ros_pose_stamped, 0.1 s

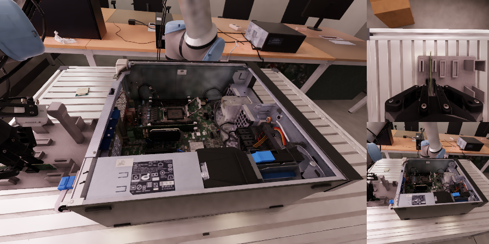R 490 -394 35, -5 1 -100, -100 3 5, 15. Camera 689 -77 389, -67 13 -73, 12 99 7
pose: {position: {x: 0.4901, y: -0.3942, z: 0.0354}, orientation: {x: 0.697, y: -0.717, z: -0.018, w: 0.014}}
gripper: {position: 0.0151}

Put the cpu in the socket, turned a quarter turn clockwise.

pose: {position: {x: 0.4910, y: -0.3944, z: 0.0560}, orientation: {x: 0.697, y: -0.717, z: -0.011, w: 0.008}}
gripper: {position: 0.0147}
